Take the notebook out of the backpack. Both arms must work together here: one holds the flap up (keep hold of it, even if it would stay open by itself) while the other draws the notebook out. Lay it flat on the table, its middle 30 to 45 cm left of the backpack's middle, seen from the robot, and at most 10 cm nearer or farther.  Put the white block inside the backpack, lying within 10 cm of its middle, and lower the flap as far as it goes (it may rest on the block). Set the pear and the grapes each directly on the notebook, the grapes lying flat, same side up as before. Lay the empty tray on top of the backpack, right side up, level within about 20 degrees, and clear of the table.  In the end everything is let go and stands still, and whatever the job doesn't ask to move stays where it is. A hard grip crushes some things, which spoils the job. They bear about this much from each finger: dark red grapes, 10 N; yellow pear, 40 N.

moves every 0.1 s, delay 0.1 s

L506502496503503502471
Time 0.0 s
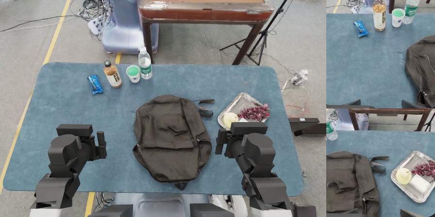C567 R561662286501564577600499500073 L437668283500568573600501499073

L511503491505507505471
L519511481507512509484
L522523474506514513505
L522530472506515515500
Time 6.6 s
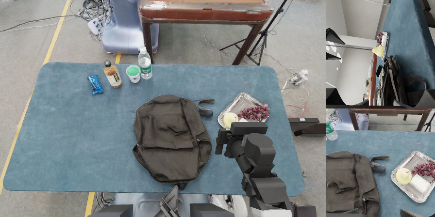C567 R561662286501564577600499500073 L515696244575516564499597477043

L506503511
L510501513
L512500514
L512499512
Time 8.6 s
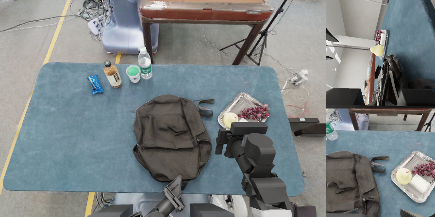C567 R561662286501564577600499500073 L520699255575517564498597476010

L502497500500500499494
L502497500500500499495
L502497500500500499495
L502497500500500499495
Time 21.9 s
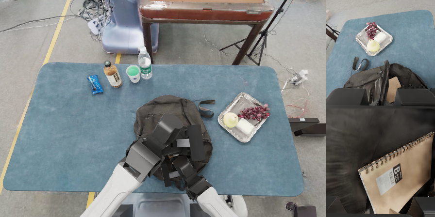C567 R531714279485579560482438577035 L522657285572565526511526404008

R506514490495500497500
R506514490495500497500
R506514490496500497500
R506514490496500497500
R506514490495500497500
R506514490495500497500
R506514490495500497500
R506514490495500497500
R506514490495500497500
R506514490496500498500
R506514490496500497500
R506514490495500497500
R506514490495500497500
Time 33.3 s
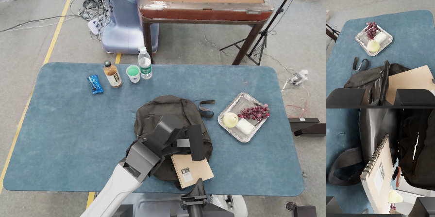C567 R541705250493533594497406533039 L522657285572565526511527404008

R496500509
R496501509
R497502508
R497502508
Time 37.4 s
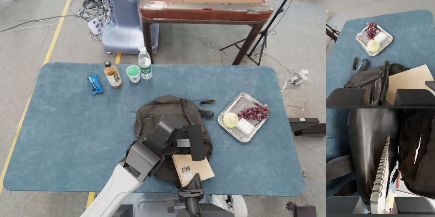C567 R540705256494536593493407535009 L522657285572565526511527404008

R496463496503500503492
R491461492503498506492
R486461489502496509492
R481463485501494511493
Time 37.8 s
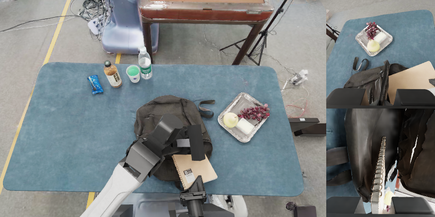C567 R541699253493540591490409539007 L522657285572565526511527404008

R478465482500492513494
R477464480499491514495
R477462480499491514495
R475460481500490514495
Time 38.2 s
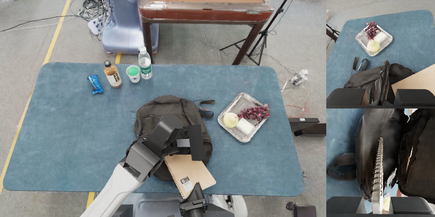C567 R536693245482548586485412545006 L522657285572565526511527404008

R472459481501489514495
R471458482501488512495
R472459484502489509495
R469460487504488508495
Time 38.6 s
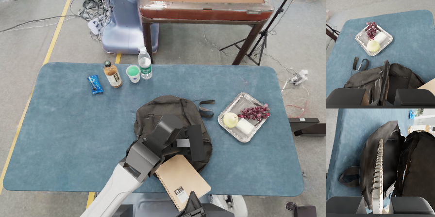C567 R529687238467551579484414549006 L522657285572565526511526404008

R467462488505487507495
R464466493506486504495
R460467498508486503495
R457470505510486502495
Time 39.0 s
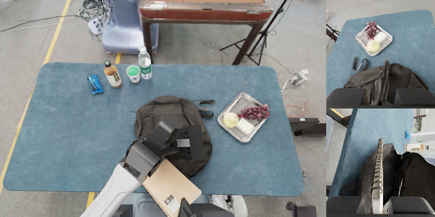C567 R516682233451551571481415549006 L522657285572565526511526404008

R458474510512486500495
R460479516512487499495
R463486518512488497495
R475492514511491495495
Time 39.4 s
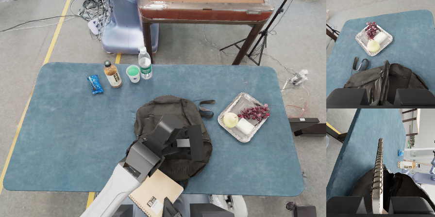C567 R500678235439544565482411543006 L522657285572565526511526404008

R476499513510491494495
R473504516509492496495
R475503516509493497495
R475506516508493496495
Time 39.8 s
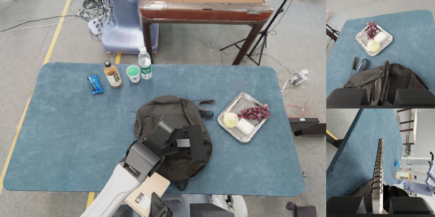C567 R490681239433542561477410538006 L522657285572565526511526404008

R473506518509494497495
R472505519509494498495
R472506520509494498495
R470504522510495499495
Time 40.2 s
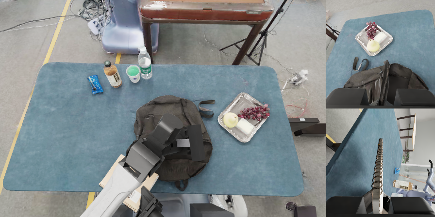C567 R480686244429541557475409534006 L522657285572565526511526404008

R470502523510495499495
R469500526510496499495
R466493529511496502495
R463486530512496504495
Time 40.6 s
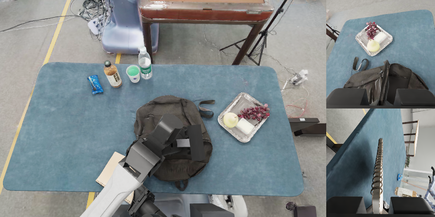C567 R471696251427542554470409530006 L522657285572565526511527404008

R464485532512496504495
R466488534512496503495
R468489534512497503495
R470489535512497503495
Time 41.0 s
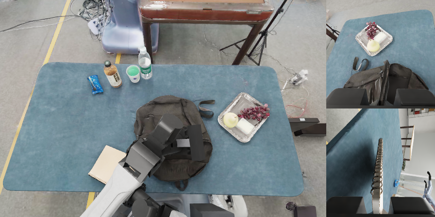C567 R463700259424538553471408526006 L522657285572565526511527404008

R470489537512496503495
R474486533511497503495
R475489534510497502495
R475492535510497502495
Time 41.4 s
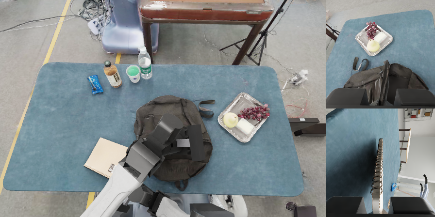C567 R454703270421535551472406520006 L522657285572565526511527404008

R480491529509498501495
R483494529509498501495
R482497530509498500495
R486497525508499500495
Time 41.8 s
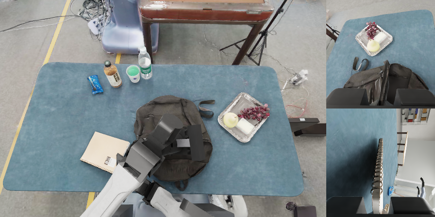C567 R448705279418531549473405515006 L522657285572565526511527404008

R490504516506500496495
R492512509503501492495
R493512506503501493495
R496518504500502489520
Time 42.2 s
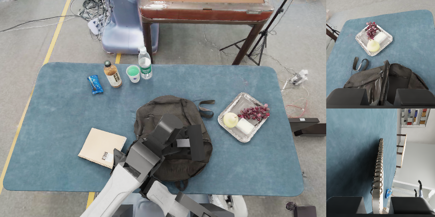C567 R445705283418531548471405512006 L522657285572565526511527404008

R498525503498502485520
R499524503498502485517
R494505505503502490500
R490490508506502494500
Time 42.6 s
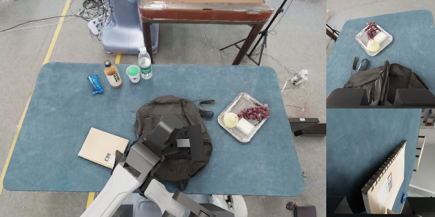C567 R447717282425550544455413520026 L522657285572565526511527404008

R491493508506502494500
R493493507506502496500
R494496507506502495500
R495499506505502494500
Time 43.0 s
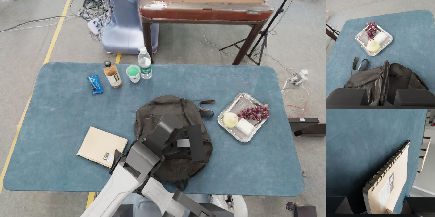C567 R446717282427553543451415521026 L522657285572565526511527404008

R495501506505502493500
R495501505506502494500
R496501505506502495500
R498501504506502496500
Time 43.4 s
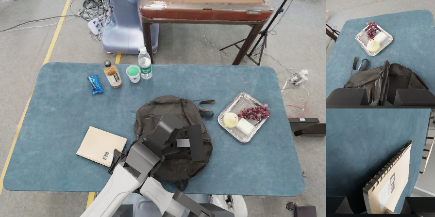C567 R445717283428555542449417521026 L522657285572565526511527404008

R498501504506502496500
R498501504506502496500
R498501504506502496500
R498501504506502496500
R498501504505502496500
R499501503504502497500
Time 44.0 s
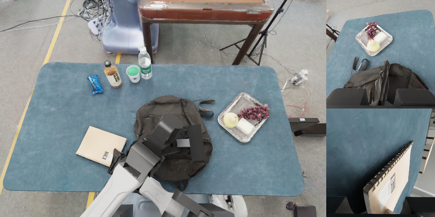C567 R445717283429555543448417520026 L522657285572565526511527404008

R499501503504502497500
R499501502504502497500
R500501502504502498500
R500501503504502498500
R500502502504502497500
R500502502504502498500
R500501502504502498500
R500502502503502498500
R505501500503502498500
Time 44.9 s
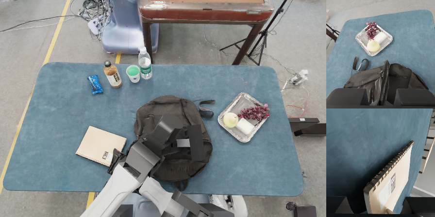C567 R445717283429555544448417520026 L522657285572565526511527404008

R509501499503502498500
R517501496503502497500
R523501493503502497500
R528499489502502496500
R531496489502502496500
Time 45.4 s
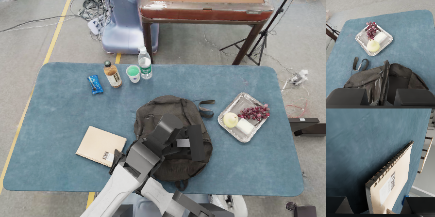C567 R447717282428554544448416518025 L522657285572565526511527404008

R533480490501502496500
R535465492501502495500
R533449495502503497500
R528434500506503500500 L499501499
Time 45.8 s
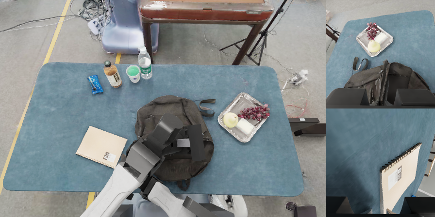C567 R457715275433563539441423523025 L522656285572564527511527404008

R528439502506508504500 L498502498
R530455499503511505500 L498501498
R538477491497515503500
R546487487493518503500
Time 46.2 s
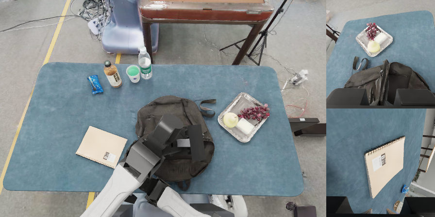C567 R465702274433561543445421527025 L522656285572564526511527404008

R540485491495517504500
R539480493496518506540
R543480494496519507540
R543484495496518506534
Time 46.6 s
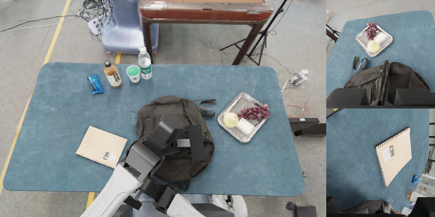C567 R476700270439565545451424542061 L522656285572564526511527404008

R546485498496519506512
R548487498495519506500
R547488498496518506500
R546488499496518506500
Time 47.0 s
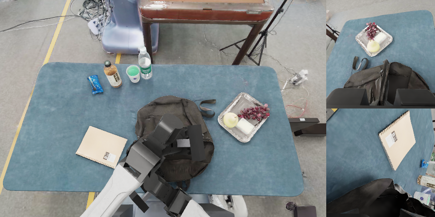C567 R490698268444566549463427557073 L522656285572565526511527404008

R547489498496518506500
R546491499496517506500
R546491499496517506500
R547493499496516506500
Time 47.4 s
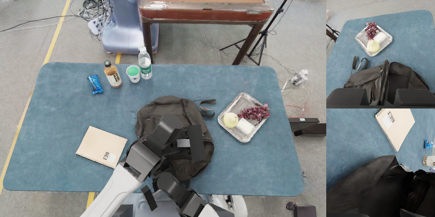C567 R502697268449568553475430566073 L522657285572565526511526404008

R544494499496515506500
R544494499496515506500
R544494499496515507500
R543494500496514507500
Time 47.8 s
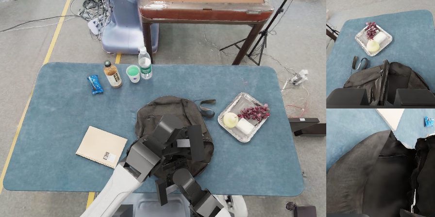C567 R517696269455570556491435575073 L522657285572565526511526404008

R542494500496514507500
R541494500496513506500
R539493500497513506500
R539491503498513506500
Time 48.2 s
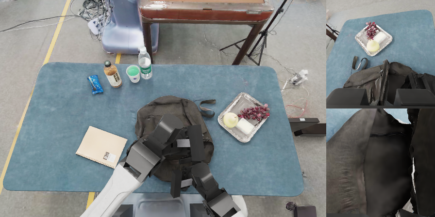C567 R534696269462573557510442581073 L522657285572565526511526404008

R539488505498513507500
R537485507499512506500
R536479512501511506500
R536476516502511506500
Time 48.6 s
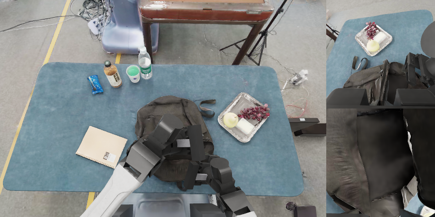C567 R546697269466576555526451583073 L522657285572565526511526404008

R537479517500510505500
R537484518499509505500
R538485520499508505500
R539484521500508504500
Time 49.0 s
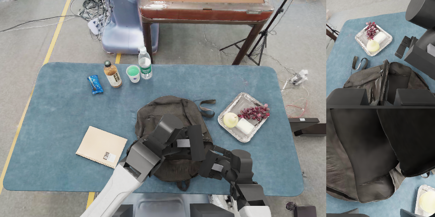C567 R561694274469578555545461580073 L522657285572565526511526404008

R526485516502504502500
R527485517502504501500
R532486518500505502500
R542487522499508502500
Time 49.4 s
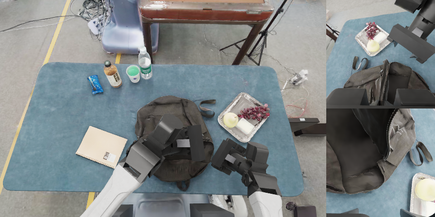C567 R570693278468578553555469578073 L522657285572565526511527404008

R531487517501505500500
R531487517501504500500
R534487517500505502500
R544488522500507502500
